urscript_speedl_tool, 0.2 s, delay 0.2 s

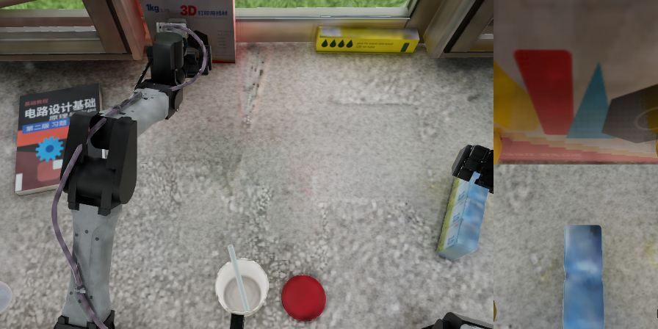R 455 645 303, 25 81 54, 91 0 -42, 94. L -161 736 685, 3 40 92, 100 -2 -2, 93. Camera 800, 0 90 44, 100 0 0

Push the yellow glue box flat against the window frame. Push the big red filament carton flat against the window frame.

speedl(in_tool([-0.028, 0.017, 0.000, -0.02, -0.01, 0.03]), a=5) # right
rq_move(0) # right
speedl(in_tool([0.004, 0.003, 0.005, 0.00, 0.00, 0.00]), a=5) # left
rq_move(1) # left
